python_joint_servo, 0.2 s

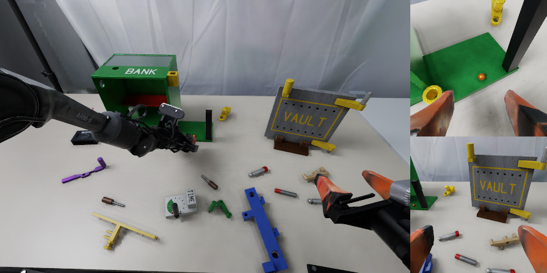R joints 5 0 0 -1 22 4, 176 -280 181, 96 9 -25, 7 -100 -6, 100. L joints -23 119 -55 11 -19 -10, 425 53 49, 67 -40 -63, -52 -85 -1, 56. Camera -14 -12 481, 72 0 -70, 0 -100 0
right.servo_j([0.080, -0.005, 0.003, -0.011, 0.378, 0.078])
right.gripper.move(0.100)
left.servo_j([-0.396, 2.079, -0.962, 0.185, -0.338, -0.183])
left.gripper.move(0.056)

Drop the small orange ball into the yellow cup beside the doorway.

left.servo_j([-0.401, 2.083, -0.969, 0.198, -0.350, -0.200])
left.gripper.move(0.055)
